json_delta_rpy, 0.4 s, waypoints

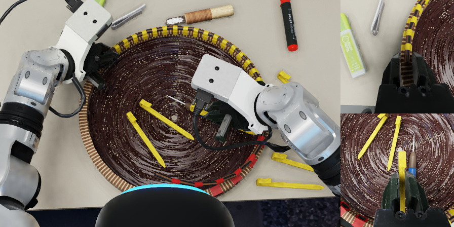R 298 -56 86, 23 60 -77, 92 -39 -3, 7. L 426 113 47, 54 -50 -67, -67 -74 1, 14. Camera -2 0 864, 36 1 -93, 1 -100 -1

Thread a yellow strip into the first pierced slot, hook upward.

{"right": {"position": {"x": 2.0, "y": 14.3, "z": 2.4}, "rotation": {"roll": 0.0, "pitch": -1.0, "yaw": 1.0}, "grip": 0.00}, "left": {"position": {"x": 0.0, "y": -0.2, "z": 0.0}, "rotation": {"roll": -0.1, "pitch": 0.0, "yaw": 0.0}, "grip": 0.00}}
